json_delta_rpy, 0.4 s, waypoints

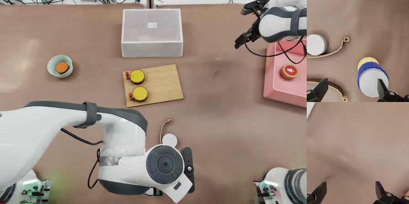R 592 -419 151, 14 12 -98, 46 -89 -4, 84. L 45 -24 146, 2 1 -100, -100 0 -2, 84. Camera 19 -15 867, 37 1 -93, 0 -100 0

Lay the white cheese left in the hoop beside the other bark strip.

{"right": {"position": {"x": -92.9, "y": 87.2, "z": -3.7}, "rotation": {"roll": -0.4, "pitch": -2.8, "yaw": 8.9}, "grip": 1.00}, "left": {"position": {"x": -43.3, "y": 22.7, "z": -6.0}, "rotation": {"roll": 0.5, "pitch": 1.1, "yaw": 0.4}, "grip": 1.00}}
